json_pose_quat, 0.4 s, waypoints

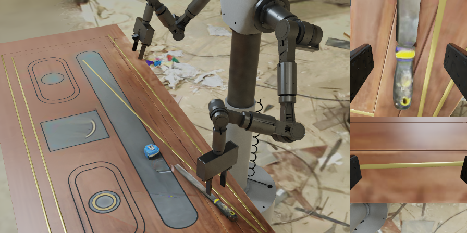R 407 -436 122, 30 -1 -95, 0 -100 1, 94. L 460 628 74, 1 0 -100, -96 -29 -1, 65. Base. Camera 1129 1841 1370, -31 -76 -57, -92 38 0
{"right": {"position": [0.407, -0.436, 0.122], "rotation": [0.007, 0.988, 0.003, 0.151], "gripper": 0.094}, "left": {"position": [0.460, 0.628, 0.074], "rotation": [0.004, -0.802, 0.598, -0.002], "gripper": 0.065}, "base": [0.000, 0.000, 0.000]}

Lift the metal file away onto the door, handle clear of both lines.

{"right": {"rotation": [0.007, 0.988, 0.003, 0.152]}, "left": {"position": [0.458, 0.634, 0.072], "rotation": [0.003, -0.787, 0.617, -0.003], "gripper": 0.064}, "base": [0.000, 0.000, 0.001]}
